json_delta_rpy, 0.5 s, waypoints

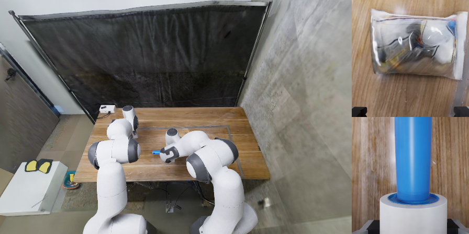R 491 -1 71, 0 0 -100, 100 0 0, 50. L 676 300 103, 0 -1 -100, 97 25 -1, 78. Camera -52 6 1165, 64 -3 -77, -4 -100 2

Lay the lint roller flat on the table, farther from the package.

{"right": {"position": {"x": 60.6, "y": -35.6, "z": 1.1}, "rotation": {"roll": -0.2, "pitch": -0.3, "yaw": -45.0}, "grip": 0.50}, "left": {"position": {"x": 0.4, "y": 0.3, "z": 0.2}}}
